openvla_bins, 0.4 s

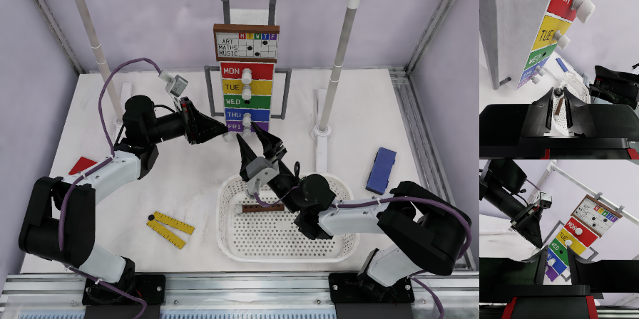R 17 -59 797, -65 -76 0, 71 -60 -36, 40. L -48 -83 874, 92 -32 22, 33 34 -88, 20. Camera 944, -2 -51 -86

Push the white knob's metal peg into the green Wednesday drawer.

128 128 128 128 128 128 115 127 117 108 108 137 111 0
